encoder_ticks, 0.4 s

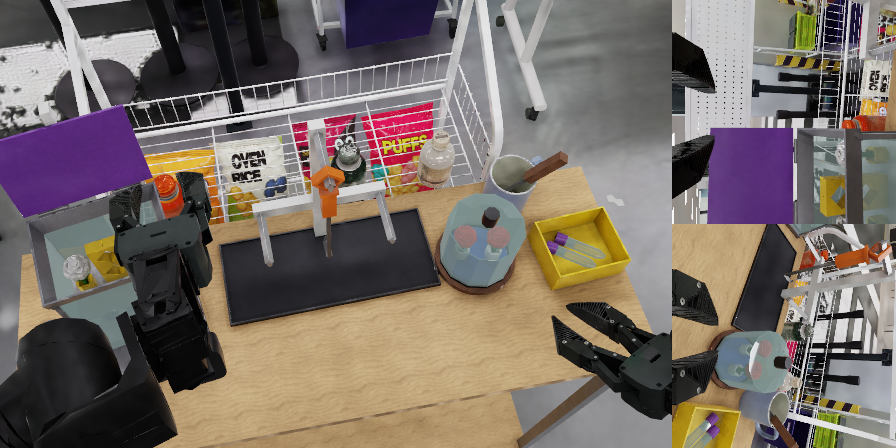R joints 28 -37 -39 -149 -56 65 11, 412 -274 260, 79 38 -49, 43 -90 0, 26. L joints -78 58 -65 -123 -65 -21 -77, 589 211 438, 91 11 -39, -13 99 -1, 43. Camera 152 77 1088, 47 -8 -88, -17 -99 0
2365,1625,1606,348,1413,2791,2168,26,1165,2710,1303,653,1314,1805,1172,43

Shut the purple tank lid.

2365,1625,1606,348,1413,2791,2168,26,1102,2725,1324,763,1387,1704,1217,42
